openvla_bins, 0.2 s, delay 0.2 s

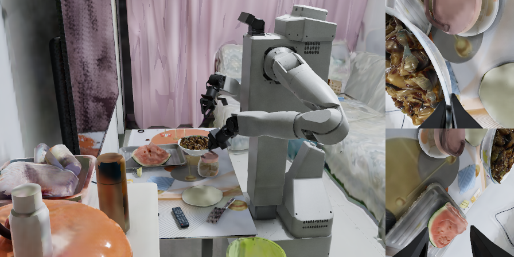R 64 -78 2039, -30 91 -30, -32 -39 -86, 44. L 81 94 1770, -50 56 66, 57 79 -24, 6. Camera 887, 0 -94 -34

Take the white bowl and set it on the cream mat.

128 128 128 128 128 128 128 127 129 121 128 123 129 0
